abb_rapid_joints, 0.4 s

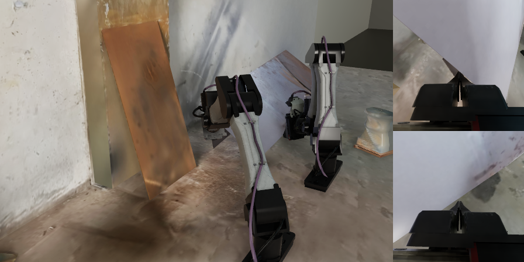R joints -59 112 10 82 -23 -9, 224 -485 4, 78 -54 -32, -56 -83 1, 0. L joints -46 138 95 15 14 -1, 412 -250 41, 42 -78 -45, -84 -53 13, 0. Camera -260 922 631, 50 -78 -39, -84 -54 -1
T_ROB_R: MoveAbsJ [-59.4,112.3,10.4,81.6,-23.2,-9.4], vmax, fine, tool0;
T_ROB_R: g_MoveTo 0.0;
T_ROB_L: MoveAbsJ [-45.7,138.1,95.3,14.8,14.5,-0.7], vmax, fine, tool0;
T_ROB_L: g_MoveTo 0.0;

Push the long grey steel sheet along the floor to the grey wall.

T_ROB_R: MoveAbsJ [-55.2,110.7,12.8,75.2,-24.4,-7.8], vmax, fine, tool0;
T_ROB_L: MoveAbsJ [-47.7,136.6,93.4,21.2,2.4,3.5], vmax, fine, tool0;
